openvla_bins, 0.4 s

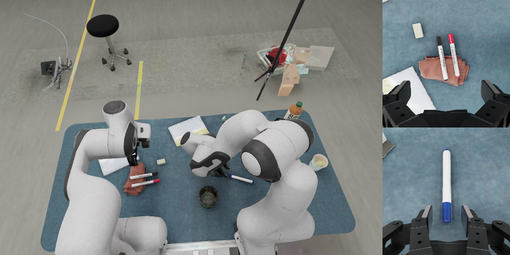R 179 226 1187, 63 55 55, -29 82 -49, 36. L -236 116 985, 1 55 83, 8 83 -55, 85. Camera 1192, -2 -52 -85

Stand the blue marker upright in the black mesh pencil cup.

145 141 140 128 128 128 107 128 128 128 128 128 128 255
